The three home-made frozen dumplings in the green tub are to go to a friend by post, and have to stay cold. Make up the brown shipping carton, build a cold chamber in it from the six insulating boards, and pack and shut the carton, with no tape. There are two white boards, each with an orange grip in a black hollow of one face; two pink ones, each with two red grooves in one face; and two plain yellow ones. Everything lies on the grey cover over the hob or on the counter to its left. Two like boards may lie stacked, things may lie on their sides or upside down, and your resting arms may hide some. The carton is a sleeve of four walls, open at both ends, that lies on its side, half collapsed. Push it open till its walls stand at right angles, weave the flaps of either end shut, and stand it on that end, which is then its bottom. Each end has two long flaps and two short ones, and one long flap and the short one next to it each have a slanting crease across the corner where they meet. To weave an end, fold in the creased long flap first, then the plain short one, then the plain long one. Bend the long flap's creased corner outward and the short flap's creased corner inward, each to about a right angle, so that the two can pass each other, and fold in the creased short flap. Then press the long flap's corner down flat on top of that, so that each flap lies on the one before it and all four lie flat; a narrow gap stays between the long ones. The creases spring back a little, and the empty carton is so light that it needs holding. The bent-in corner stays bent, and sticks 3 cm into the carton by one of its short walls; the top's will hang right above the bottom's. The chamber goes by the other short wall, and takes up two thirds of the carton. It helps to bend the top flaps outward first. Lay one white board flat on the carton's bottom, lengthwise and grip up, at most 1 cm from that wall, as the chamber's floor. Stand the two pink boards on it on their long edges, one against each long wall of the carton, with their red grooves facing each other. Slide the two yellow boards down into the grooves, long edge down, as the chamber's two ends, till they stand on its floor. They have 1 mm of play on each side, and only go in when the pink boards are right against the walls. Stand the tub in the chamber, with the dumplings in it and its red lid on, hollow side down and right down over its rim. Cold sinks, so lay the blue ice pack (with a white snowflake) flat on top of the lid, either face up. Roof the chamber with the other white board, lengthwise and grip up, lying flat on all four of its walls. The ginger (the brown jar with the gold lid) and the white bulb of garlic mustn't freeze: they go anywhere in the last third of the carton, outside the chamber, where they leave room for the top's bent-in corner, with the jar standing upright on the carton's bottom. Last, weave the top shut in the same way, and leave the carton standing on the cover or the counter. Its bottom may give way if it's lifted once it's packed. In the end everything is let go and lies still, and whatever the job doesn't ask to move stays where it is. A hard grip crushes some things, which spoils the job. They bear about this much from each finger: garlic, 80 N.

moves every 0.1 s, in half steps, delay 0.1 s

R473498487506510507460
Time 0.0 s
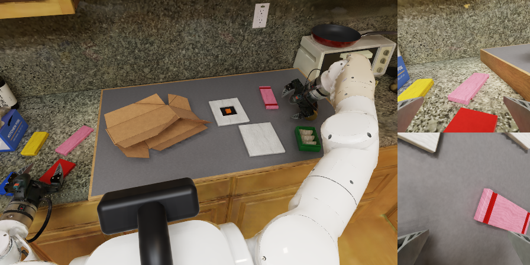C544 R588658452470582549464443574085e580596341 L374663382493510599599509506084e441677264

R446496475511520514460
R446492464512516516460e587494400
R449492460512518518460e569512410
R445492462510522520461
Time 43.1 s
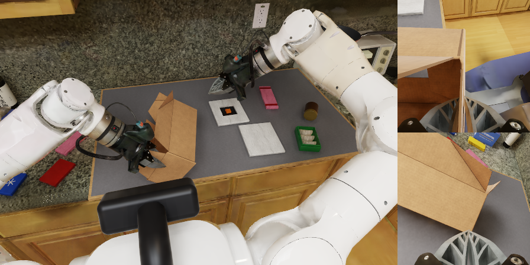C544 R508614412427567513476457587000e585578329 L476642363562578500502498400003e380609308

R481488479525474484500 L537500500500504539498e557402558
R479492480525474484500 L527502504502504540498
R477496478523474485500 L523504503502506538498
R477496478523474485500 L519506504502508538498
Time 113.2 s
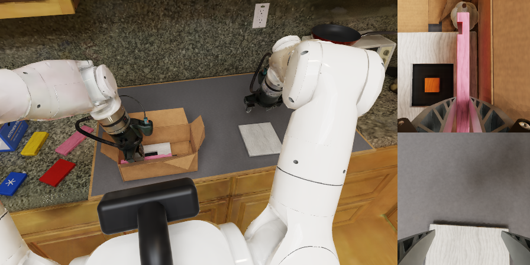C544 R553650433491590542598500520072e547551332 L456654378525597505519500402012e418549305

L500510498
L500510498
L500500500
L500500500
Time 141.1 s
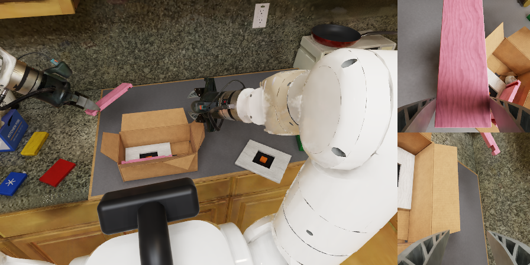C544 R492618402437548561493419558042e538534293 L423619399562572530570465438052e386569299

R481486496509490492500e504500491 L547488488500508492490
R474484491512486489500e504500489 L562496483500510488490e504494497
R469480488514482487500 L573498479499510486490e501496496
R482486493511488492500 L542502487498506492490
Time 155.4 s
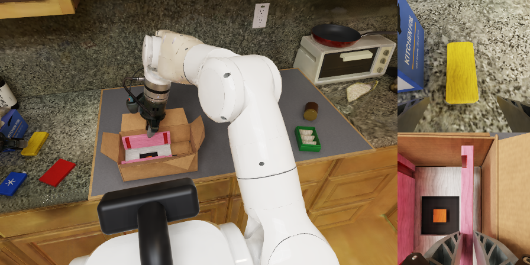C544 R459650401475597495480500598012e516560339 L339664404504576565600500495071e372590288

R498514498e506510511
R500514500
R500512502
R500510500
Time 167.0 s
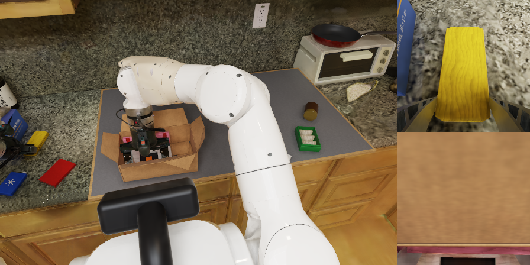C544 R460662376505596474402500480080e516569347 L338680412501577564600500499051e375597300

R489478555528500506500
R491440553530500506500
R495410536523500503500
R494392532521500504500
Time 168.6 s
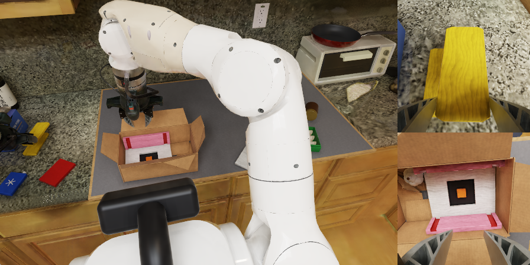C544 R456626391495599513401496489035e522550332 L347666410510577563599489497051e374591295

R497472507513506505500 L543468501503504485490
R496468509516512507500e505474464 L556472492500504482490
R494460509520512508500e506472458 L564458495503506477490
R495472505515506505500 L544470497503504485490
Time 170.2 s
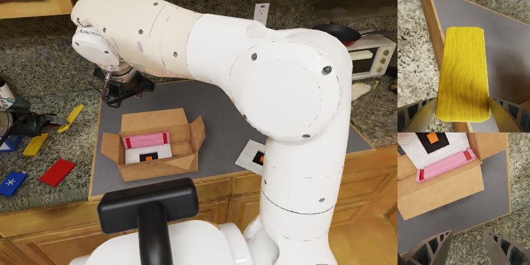C544 R452602397488582556404477513035e526538310 L390642406553560560581443485051e371590286

R495476503513506503500 L542474493501504485490
R493468508518510507500 L554468493500504482490
R491462508520512508500 L566462492500506480490
R495476503513506503500 L544474495501504485490
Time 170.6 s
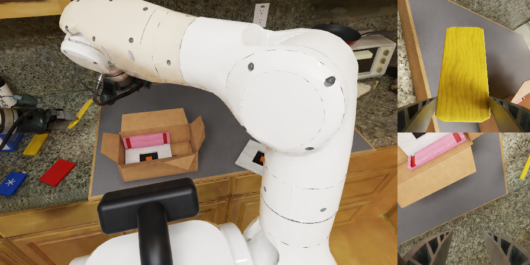C544 R451596399489574566406471517035e524537306 L400636404562553558573434482051e371590285

R496492499 L542474493501504485490
L551468491500504482490e503486495
L565460490501506477490e504486497
L543478493499504486490
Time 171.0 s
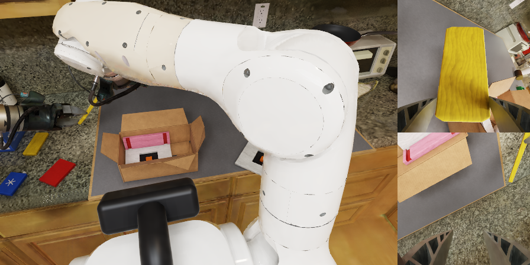C544 R451594399490572569406469518035e524537304 L410630403570544557563425480051e371589284

L543480493499504486490
L554470493500504482490
L565464490500506480490
L542474495501504487490
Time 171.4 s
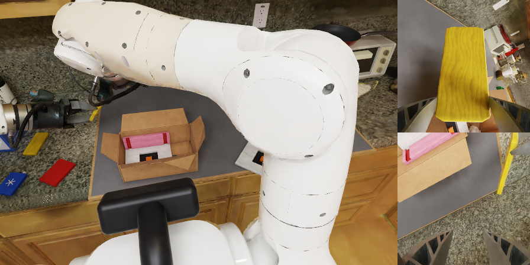C544 R451594399489571569406469517035e523537304 L421625401576535554553418479051e371588284

L544474495501504485490
L556466492500506480490
L563466491500506480490
L544478495500504488490
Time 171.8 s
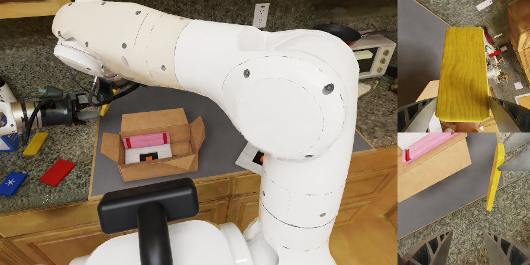C544 R451594399489571569406469517035e523537304 L431618400582525552542412477051e371588284

L537484492500504490490
L534482495500504488490
L534484495500504488490
L528486496500502492490
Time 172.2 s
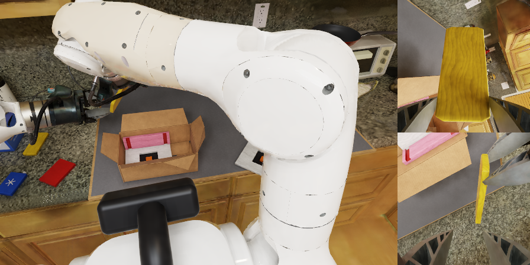C544 R451594399489571569406469517035e523537304 L438614399585519550534409476051e371588285

L523490495501502494490
L518492496501502494490
L514490499501502494490e505488505
L516492499e506488507
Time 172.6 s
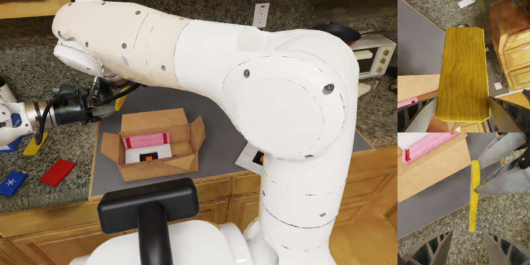C544 R451594399489571569406469517035e523537304 L442612399586514549529408475051e372588285

L514496499499502496490
L514494497
L510496498
L506498499
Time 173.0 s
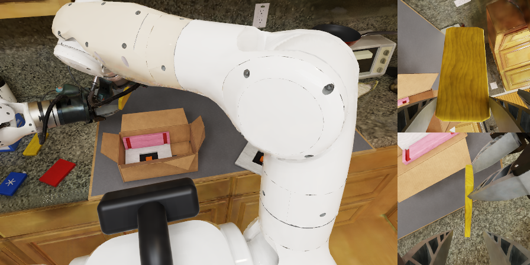C544 R451594399489571569406469517035e523537304 L445611398587512548527407475051e372587286

L500496502
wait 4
R499518516502500500500
R496532531
R499542533502500498500
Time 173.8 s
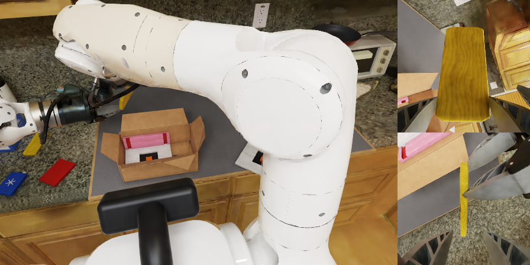C544 R450595401489570570406469516035e523537305 L445611398587512548527407475051e372587286

R499536527
R500524518
R501520516
R499516515
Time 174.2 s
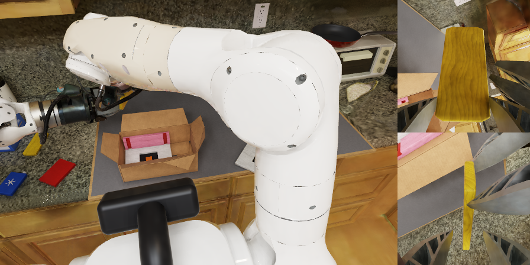C544 R450601406489570571406469516035e521538308 L445611398587512548527407475051e372587286

R499516515
R499512513
R499512513500502502500
R499510513
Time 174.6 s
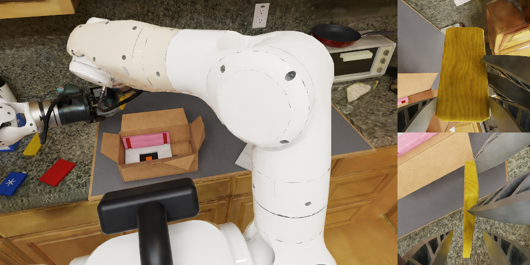C544 R449603408489570571406469516035e520539310 L445610398587512548527407475051e372587286

R500514512
R500510508
R501504504
hold
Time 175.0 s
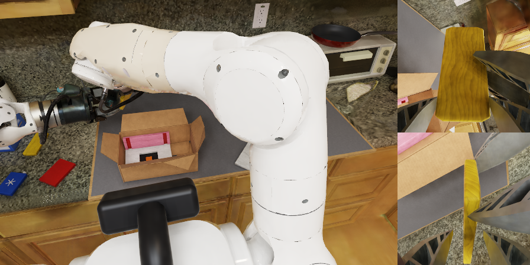C544 R449605410489570571406469517035e519540311 L445610398587512548527407475051e372587286

hold
hold
R500500502500500500466
R500502502500500500466
R500502502500500500480
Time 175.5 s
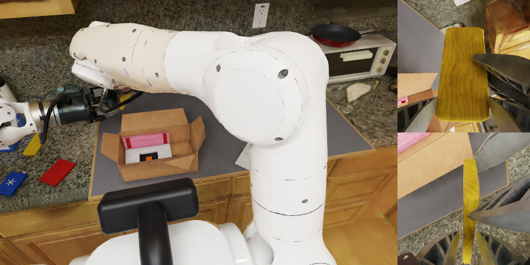C544 R449605410489569571406469516015e519540311 L445610398587512548527407475052e372587286

R502502500500500500492
R502502500500500500492
R502502500500500500492
R500502500
hold
L500500500500500498521
L500500500500500498521
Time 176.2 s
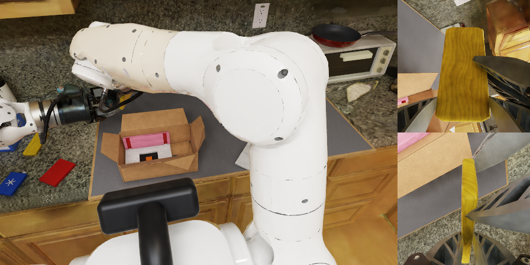C544 R449605410489569571407468516010e519540311 L445610398587512548527407475052e372587286

L473498487500500500518
L446502475
L431498472500496502500
L432516486500494510500
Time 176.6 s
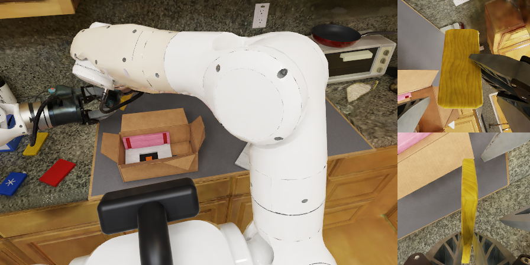C544 R449605410489570571406469516010e519540311 L439610395587512548527407475071e371588283

L430530498500494518500
L431536504498494521500
R497510486496492501492 L432536508499494523500
R494524473492482500492 L434540508501492522500
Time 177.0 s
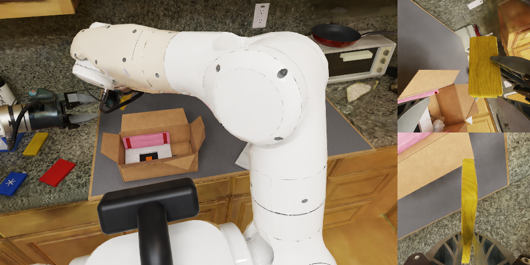C544 R449606410488570571406469515010e520540311 L426615394583523550539411476071e370589279

R495528466490480500492 L436540507501492522500
R495524468490480502492 L436540507499494523500
R495524466489480504492 L434540508499494523500
R497526468489480504492 L436540507499492523500
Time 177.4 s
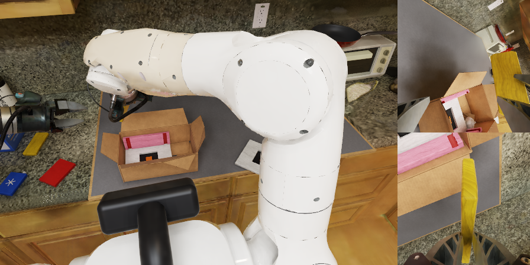C544 R447612403479575563405470504010e525539312 L413623396576536554555419478071e370589278

R495526468490480502492 L438542507499494523500
R495528466490480502492 L436540507499494523500e505486505
R495528466488480502492 L434542508499492523500
R497538468488482502492 L436544505499494525500
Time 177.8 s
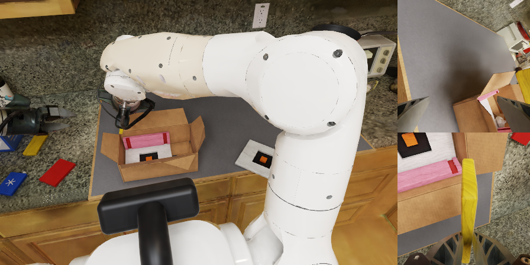C544 R446618397469578554406468492010e532539314 L400630397566548558568429481071e370588279

R496546470490482502492 L436542507499494523500
R497554468490482502492 L438542507499494523500
R500560482492490502492 L436546505499494523500
R503568493 L436546505497492523500
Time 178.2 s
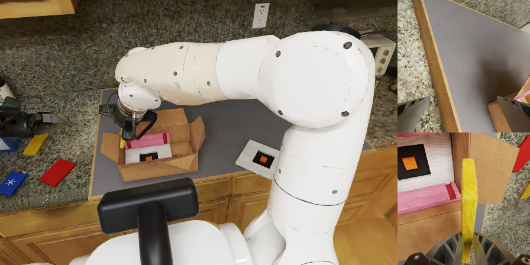C544 R444627391461581545408466482010e535540317 L387638399555558561580442483071e371587280

R502574498 L438546505497492523500
R503548493 L438544505499494523500
R503520493 L435546503499494523500
L435548503497494523500
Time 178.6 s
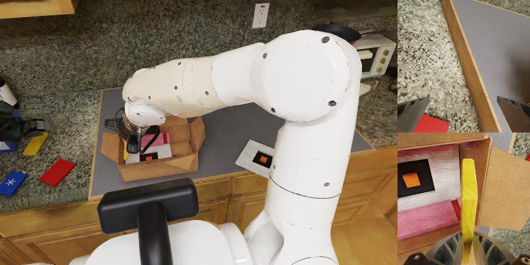C544 R445637390461581543408466482010e534542321 L374645401542566563589456487071e371587281

L437548503497494523500e505494513
L435548503497494525500
L435546501497494525500
L436542505499494523500
